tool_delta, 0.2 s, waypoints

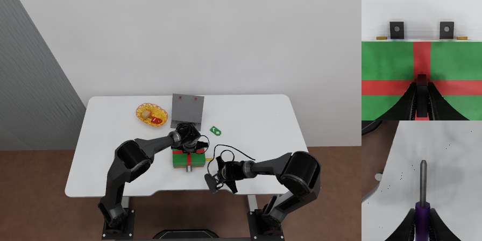R 194 970 326, 5 97 22, -39 -18 90, 11. L 37 933 439, -1 98 18, 100 0 5, 10. Camera 1027, 0 84 54, 100 0 0

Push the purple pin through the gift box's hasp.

R520518497483497510489 L500500500500500500490
